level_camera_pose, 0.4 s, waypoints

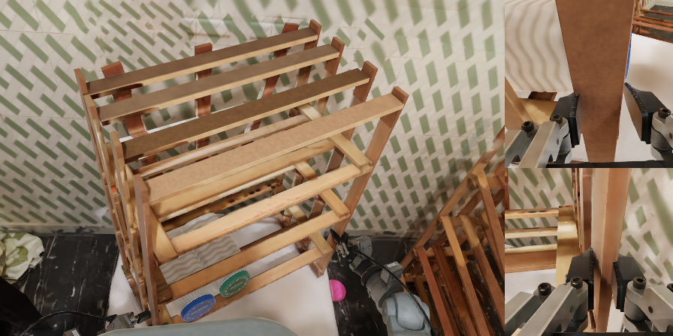R 339 959 658, -36 26 89, 93 0 37, 15. L -109 959 384, 67 43 60, 67 0 -74, 34. Camera 1171, 8 74 67, 99 -11 0
R585740414464526589593500537015 L473740346567543560567500426034

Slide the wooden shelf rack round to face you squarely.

R587738399475526593597500526000 L467738345574542552557500418000
